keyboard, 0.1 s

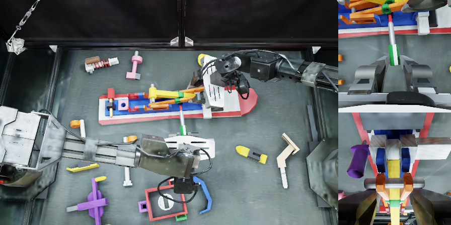R 37 771 341, -50 87 -3, 4 -1 -100, 33. L 13 763 212, 2 87 49, 100 -2 -1, 19. Camera 849, -4 94 35, 100 4 0

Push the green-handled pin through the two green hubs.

R> d1 r2 l1 x33 L> x19
